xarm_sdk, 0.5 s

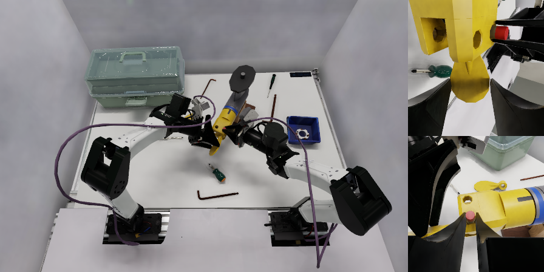R 298 -43 190, 60 80 -7, 80 -60 -1, 12. L 255 6 153, 0 -83 -55, -28 -53 80, 52. Camera -167 25 946, 50 2 -87, -1 -100 -2
right.set_servo_cartesian([298.3, -43.0, 189.6, -173.6, -85.9, 46.6])
right.set_gripper_position(121)
left.set_servo_cartesian([254.9, 5.6, 152.8, 124.5, -13.7, -9.3])
left.set_gripper_position(538)

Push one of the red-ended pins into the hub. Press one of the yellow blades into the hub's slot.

right.set_servo_cartesian([297.5, -42.3, 189.6, -176.8, -86.0, 50.0])
right.set_gripper_position(272)
left.set_servo_cartesian([257.5, 5.6, 153.7, 124.4, -14.7, -8.7])
left.set_gripper_position(105)
